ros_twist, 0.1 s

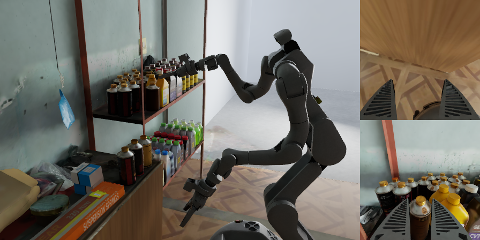R 666 -472 234, 92 -23 -32, -24 -97 0, 55. L 447 216 -323, 51 -2 -86, -1 -100 2, 119. Base. Camera 284 1613 706, 12 -93 -34, -99 -13 0

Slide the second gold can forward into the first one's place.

finished: true
